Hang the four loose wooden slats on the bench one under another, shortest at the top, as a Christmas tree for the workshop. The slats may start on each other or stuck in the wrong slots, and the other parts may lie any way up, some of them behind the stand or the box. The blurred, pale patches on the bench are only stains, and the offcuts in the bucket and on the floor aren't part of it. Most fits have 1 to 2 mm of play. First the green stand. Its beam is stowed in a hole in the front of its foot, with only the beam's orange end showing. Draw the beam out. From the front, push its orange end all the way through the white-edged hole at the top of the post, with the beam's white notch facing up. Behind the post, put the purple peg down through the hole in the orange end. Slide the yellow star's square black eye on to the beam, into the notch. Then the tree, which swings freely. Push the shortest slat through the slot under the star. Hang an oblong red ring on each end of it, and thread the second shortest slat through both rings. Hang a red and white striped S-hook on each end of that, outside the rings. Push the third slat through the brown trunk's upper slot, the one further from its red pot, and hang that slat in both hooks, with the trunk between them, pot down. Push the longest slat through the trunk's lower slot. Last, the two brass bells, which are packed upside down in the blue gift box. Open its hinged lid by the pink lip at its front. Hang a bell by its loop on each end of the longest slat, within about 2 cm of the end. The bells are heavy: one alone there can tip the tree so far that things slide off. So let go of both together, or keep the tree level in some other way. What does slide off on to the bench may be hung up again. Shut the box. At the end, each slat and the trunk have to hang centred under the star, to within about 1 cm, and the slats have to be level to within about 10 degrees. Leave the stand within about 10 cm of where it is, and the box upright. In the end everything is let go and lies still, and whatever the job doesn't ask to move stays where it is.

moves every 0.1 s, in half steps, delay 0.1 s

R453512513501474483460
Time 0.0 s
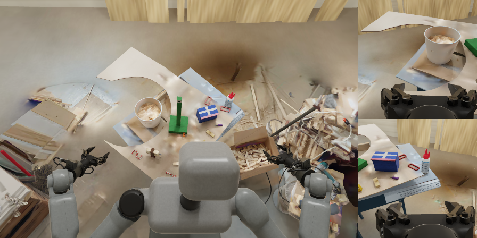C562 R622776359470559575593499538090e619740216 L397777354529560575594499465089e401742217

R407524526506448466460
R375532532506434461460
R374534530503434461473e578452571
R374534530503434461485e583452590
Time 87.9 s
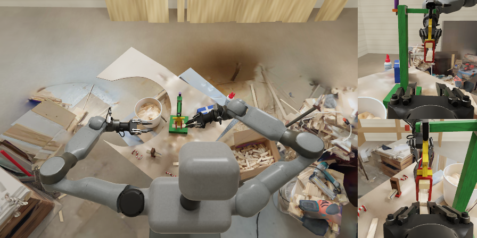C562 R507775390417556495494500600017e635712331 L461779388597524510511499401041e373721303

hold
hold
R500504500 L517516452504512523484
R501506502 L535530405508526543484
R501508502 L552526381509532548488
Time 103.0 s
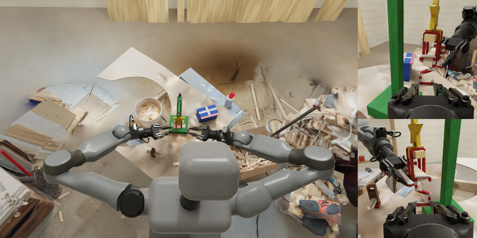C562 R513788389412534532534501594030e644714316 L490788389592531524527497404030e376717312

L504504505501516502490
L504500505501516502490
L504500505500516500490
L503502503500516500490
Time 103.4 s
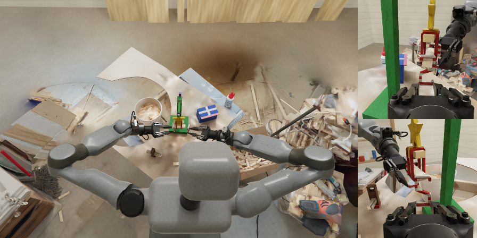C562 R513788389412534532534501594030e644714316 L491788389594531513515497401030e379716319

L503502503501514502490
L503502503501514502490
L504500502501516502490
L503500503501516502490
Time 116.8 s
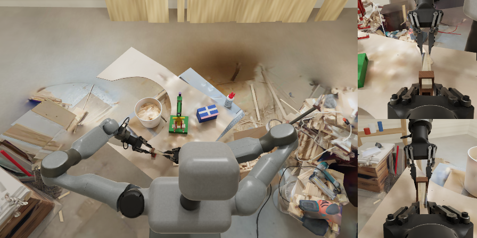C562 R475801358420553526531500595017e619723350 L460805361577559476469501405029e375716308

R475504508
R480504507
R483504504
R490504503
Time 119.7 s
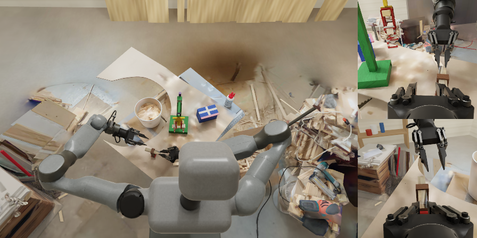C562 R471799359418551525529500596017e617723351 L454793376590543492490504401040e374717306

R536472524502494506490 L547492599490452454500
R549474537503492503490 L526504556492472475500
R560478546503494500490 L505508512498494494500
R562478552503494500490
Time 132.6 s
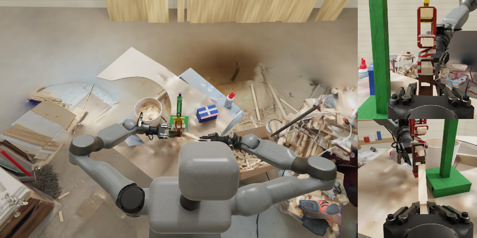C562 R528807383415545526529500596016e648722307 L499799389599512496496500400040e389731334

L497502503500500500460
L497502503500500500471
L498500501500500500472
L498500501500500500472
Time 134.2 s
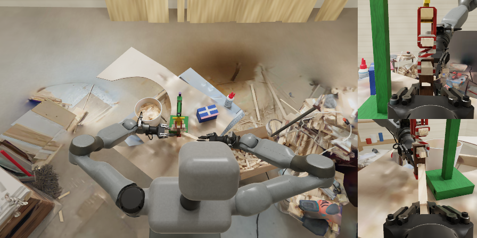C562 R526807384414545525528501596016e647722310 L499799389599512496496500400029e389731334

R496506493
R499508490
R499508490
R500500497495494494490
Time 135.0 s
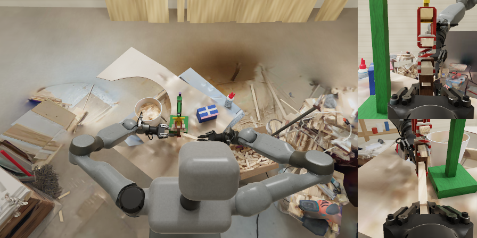C562 R526806384418555515520503598016e645719315 L499799389599512496496500400029e389731335

R494476515499484483490
R493476516497484481490
R491476518499484483490
R490476519499484483490
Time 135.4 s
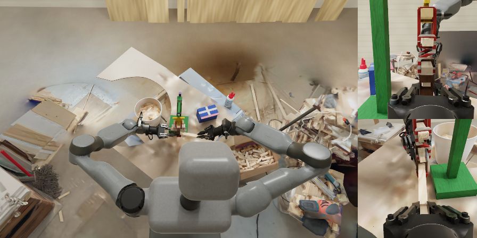C562 R525802387425566505510503599016e641714322 L499799389599512496496500400029e389731335

R491478518500484482490
R492484512501490489490
R495492507
hold
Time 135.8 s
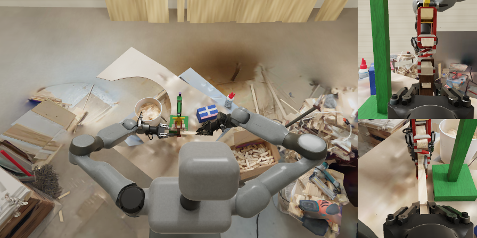C562 R524800389430572500503503600016e637709328 L499799389599512496496500400029e389731335

hold
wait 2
R486498502
R470498502
R462498501
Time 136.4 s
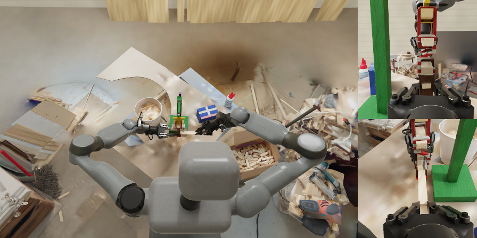C562 R522799390430572500504503600016e636709330 L499799389599512496496500400029e389731335

R461500497
R462500498
R462500498
R467500499
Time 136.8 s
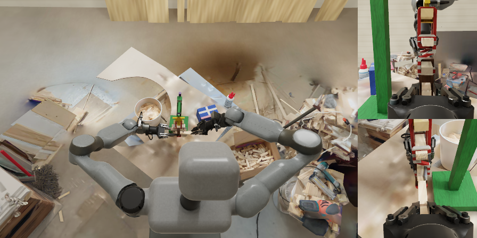C562 R515799390430572500504503600016e633708334 L499799389599512496496500400029e389731335

R472500498
R483500499
R493500498
hold
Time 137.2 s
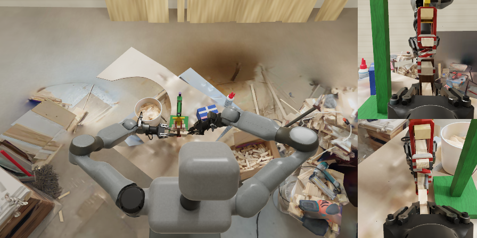C562 R512799390430572500503503600016e631708336 L499799389599512496496500400029e389731335

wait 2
R499500498501500502514 L500500500500500500514
R499500498501500502512 L500500500500500500511
R500500500500500500510 L500500500500500500509
hold
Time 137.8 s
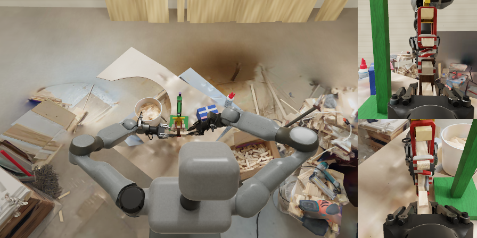C562 R511799390430571500503503600027e631708336 L499799389599512496496500400038e389731334

hold
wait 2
R514486498 L484498500
R527472498 L469496500
R547466510507500496500 L451494507
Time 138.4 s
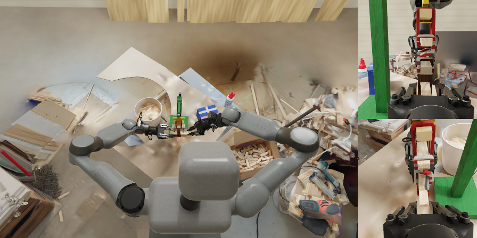C562 R513797389430571500503503600027e632707334 L496799388599512496496500400038e388731333

R559468518514502491500 L444492508
R575478531528502484500 L434492508
R586486540540502477500 L428490508
R596502550554504468500 L455492509
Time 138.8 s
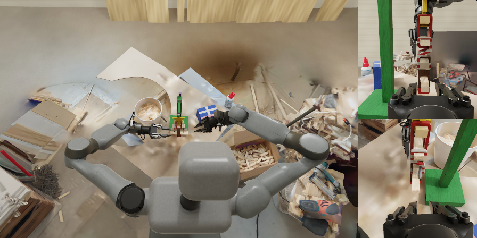C562 R528793395439578514502484599027e638706324 L484797388599512495495500400038e385730329

R600510557562504461500 L484496508
R598514551562502461500 L501496504
R598514551562502461500 L501496502
R599520550560502463500 L501496502
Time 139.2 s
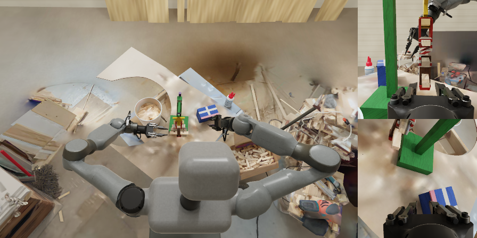C562 R549795409463577553492441580027e644708314 L482797389599513496496500400038e384730328

R598524548560502463500
R558522522532502479500
R516522492
R499502496
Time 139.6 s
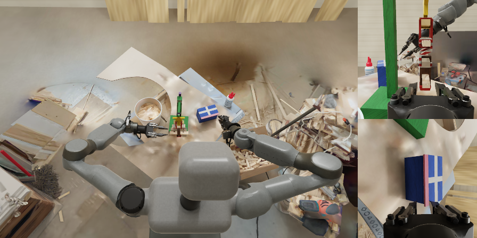C562 R561798416475565571482424563027e646711309 L482797389599512496496500400038e384730328

hold
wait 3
R496514517
R490528535
R487526540
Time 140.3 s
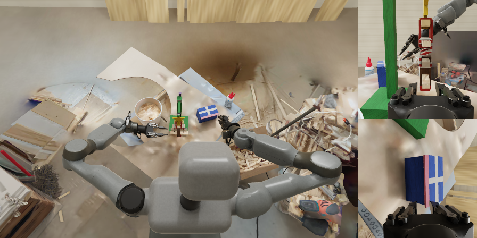C562 R561800419475565572482424563027e645711312 L482797389599512496496500400038e384730328

R486520536
R486510530
R489504527
R491500518
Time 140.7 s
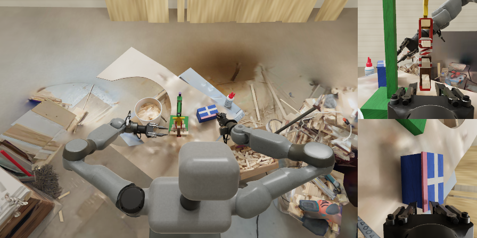C562 R558802424475566571482425563027e641709320 L482797389599512496496500400038e384730328

R493498514
R495492507497500500500
R497484505493500498500
R496476508492500496500e486466509
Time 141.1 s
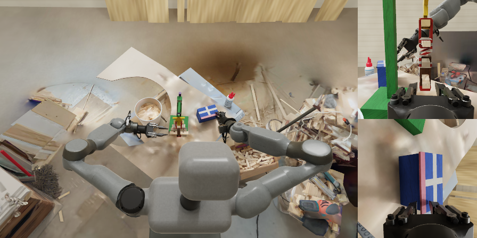C562 R558802425476568569481427566027e640707322 L482797389599512496496500400038e384730328

R496470511492500496500e483462511
R497468513488498495500
R496464517485498494500
R495456528484500493500
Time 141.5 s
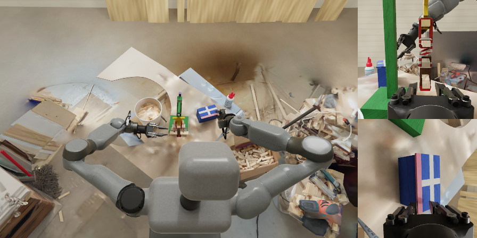C562 R558798426478576561479435573027e636700325 L482797389599512496496500400038e384730328

R490450535481500493500
R486450543478498492500
R484452550477498491500
R484460555477498488500e418446564
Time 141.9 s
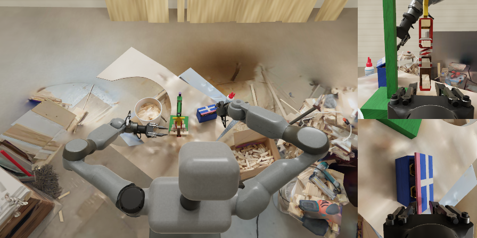C562 R557791431482587546476451584027e627692332 L482797389599512496496500400038e384730328

R481466558475498489500e409456569
R482478557475498489500
R482488557478500490500
R480498548478500490500
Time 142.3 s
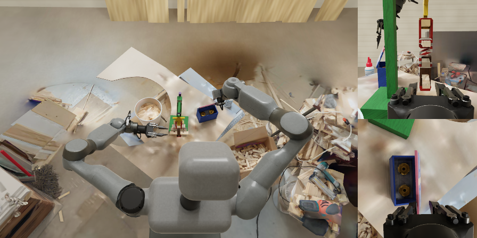C562 R554787440488595528472469591027e611686345 L482797389599512496496500400038e384730328

R479504544477498491500
R482508538477498491500
R484510534477500491500
R485492526492500496500
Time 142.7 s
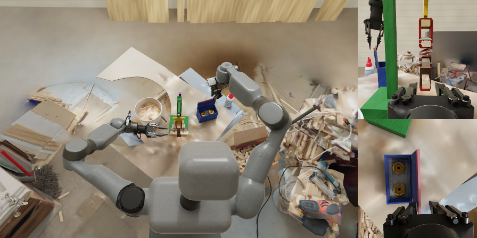C562 R553788446494599510470488595027e597688354 L482797389599512496496500400038e384730328

R485476520508500504500
R492460509512500505500
R501452504510500502500
R500446500507500502500
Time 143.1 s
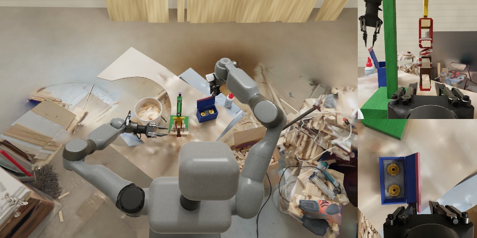C562 R551782448493599516471483594027e594687355 L482797389599512496496500400038e384730328

R500442497
R500462497
R498484501
hold
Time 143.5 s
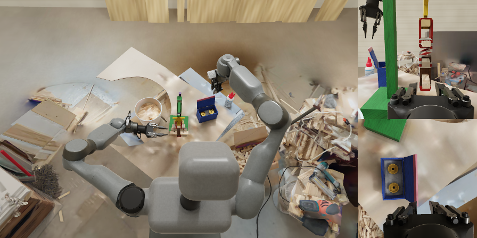C562 R552775448492598518471481594027e596684353 L482797389599512496496500400038e384730328

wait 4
R513520468495500497508
R528538437489500491508
R527560433485500492506
R515572443484500493500
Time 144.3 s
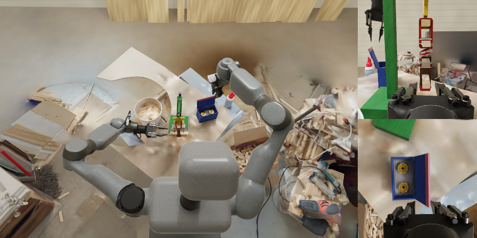C562 R554781439496599512470488595034e598684352 L482797389599512496496500400038e384730328

R495590457482500497500
R482604463480498498500
R486568480489498499500
R496528493
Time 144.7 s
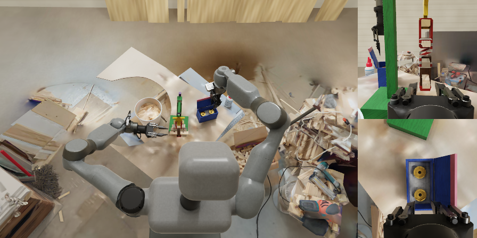C562 R553797432497600500469499595034e597689355 L482797389599512496496500400038e384730328

hold
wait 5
R501510502
R501522502502500499500
R502532499
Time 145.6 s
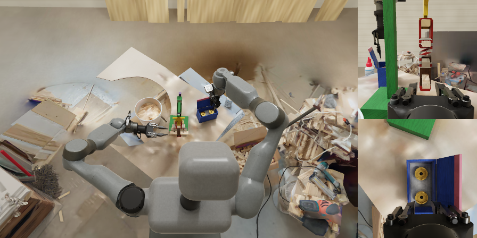C562 R553799433497600502470497595034e596691356 L482797389599512496496500400038e384730328

R500538497
R500538497
R500536497
R500530497
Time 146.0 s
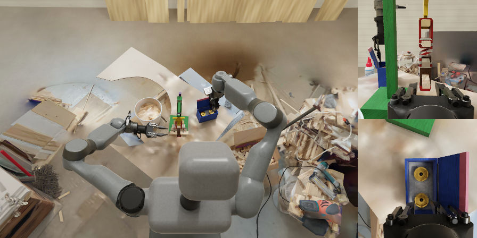C562 R552805433497600502469498595034e596693357 L482797389599512496496500400038e384730328

R502526499
R502516499
R502508499
R502502499500500500465
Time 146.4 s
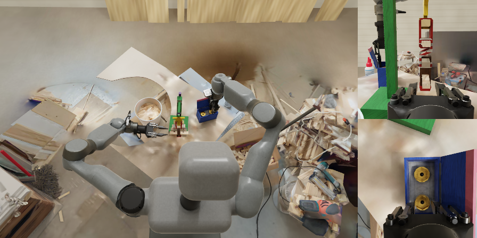C562 R552808433497600501469498595034e596695358 L482797389599512496496500400038e384730328

R502502499500500500465
R502502499500500500471
R502502499500500500470
R502502499500500500470
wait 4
R502486499
R502470499
R503448500
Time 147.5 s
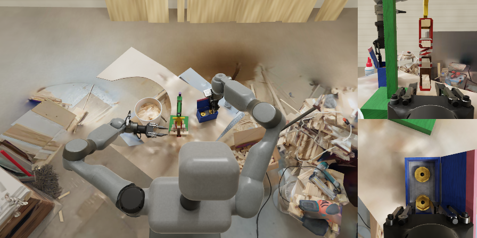C562 R553806433497600501469498595031e596694358 L482797389599512496496500400038e384730328

R501436502
R500422503
R498414501
R488422486499494511490
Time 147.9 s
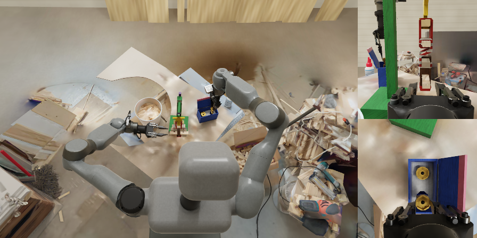C562 R554794432498600501469499595031e598689354 L482797389599512496496500400038e384730328

R481434469497490521490
R472464432490482537490e566492458
R461484407484474550490e585512455
R464514389480474551490
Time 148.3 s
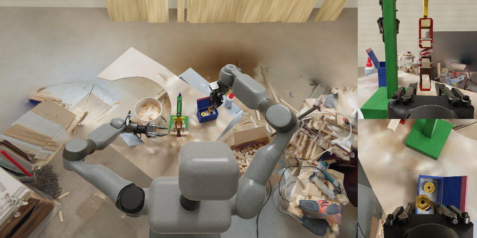C562 R547786420475597492456496590031e607688349 L482797389599512496496500400038e384730328

R459530380477476551490
R454548374473480543490
R454556377471482537490
R454560380470482533490
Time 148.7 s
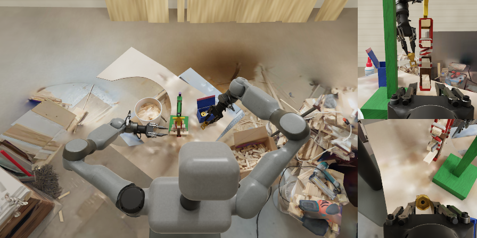C562 R538794396450582471444495582031e619698345 L482797389599512496496500400038e384730328

R455562381470482530490
R462562399475486526490
R468560415480488522490
R480556449487492513490e490540516
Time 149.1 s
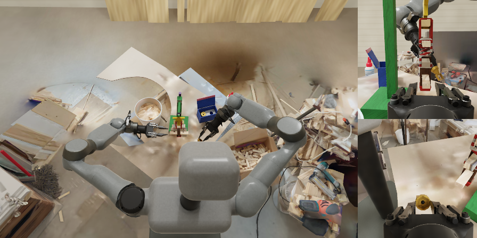C562 R531806376441565452435497576031e621709347 L482797389599512496496500400038e384730328

R488552473492496506490e486532517
R498542494
R504538502
R508532509
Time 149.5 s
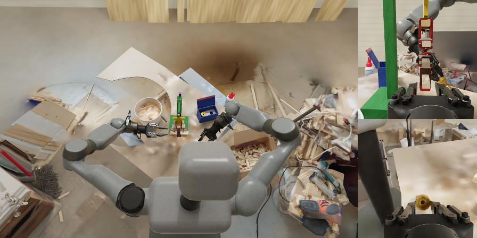C562 R530815373440562449434497575031e619715349 L482797389599512496496500400038e384730328

R509530511
R507520505
R503510500
R500504500
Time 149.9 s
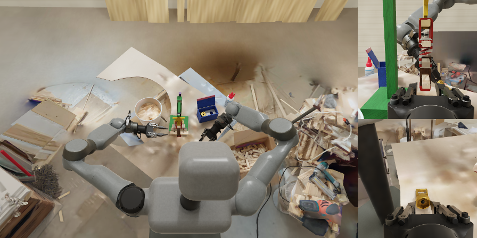C562 R531818374440562449434497575031e618717350 L482797389599512496496500400038e384729327

hold
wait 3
R502502499500500500514 L484490472523512518506
R502502499500500500511 L465478443544526536506
R509490511499500498509 L477470438554532536505
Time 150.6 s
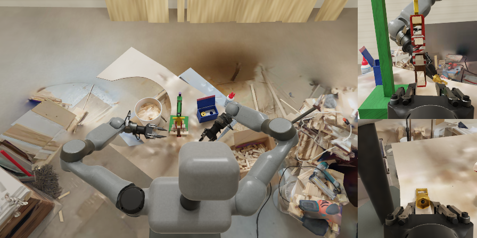C562 R531819374440562449434498575039e618717351 L477796384596527491486514402043e381726323

R518476524500502497500 L499484436554536533500e475476445
R518460550505506491495 L517500433553540532500e482492460
R516448565507508486495 L526500441554542528500
R511434588513512478500 L537504445556544526500
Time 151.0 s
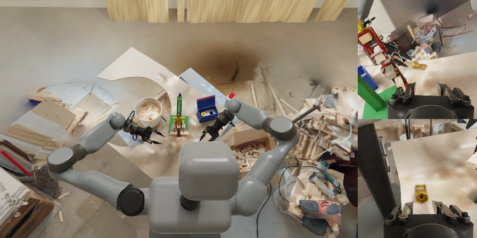C562 R535813381443566452437502577037e616713351 L477797373582555482454543422044e377720315

R507430599515514472500 L538508452555544525500
R505428608520516465500 L549508462553548523500
R506434610522520461500 L557512471553548523500
R503446612528524458500 L564514480552550522500
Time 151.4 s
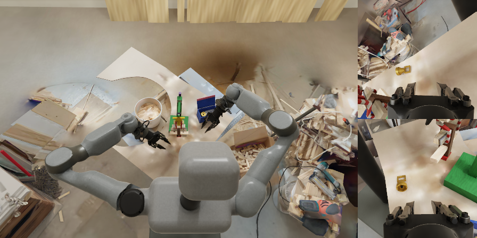C562 R537801401456583467449507586036e610701352 L485800367564576485426555462044e378718318

R504458617531524456500 L567516486552552522500
R503478615531524456500 L568518490554552520500e538498567
R501492619534526456500 L568520488552552519500e545502569
R498498569521514475500 L571520485551552520500
